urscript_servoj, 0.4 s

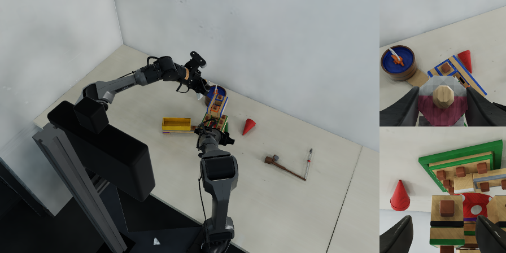R joints 40 97 -51 -71 21 -89, 365 -94 118, 70 12 -71, -17 98 -1, 58. L joints -39 104 -108 13 56 -18, 411 6 321, 64 -29 -71, -42 -91 -1, 40. Camera -346 -411 1176, 51 33 -79, 53 -85 -1
servoj([0.6993, 1.6935, -0.8869, -1.2316, 0.3692, -1.5504]) # right
rq_move(104) # right
servoj([-0.6865, 1.8196, -1.8898, 0.2191, 0.9766, -0.3135]) # left
rq_move(152) # left

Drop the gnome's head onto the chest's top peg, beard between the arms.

servoj([0.6811, 1.7503, -0.9118, -1.3321, 0.3432, -1.4555]) # right
rq_move(107) # right
rq_move(255) # left
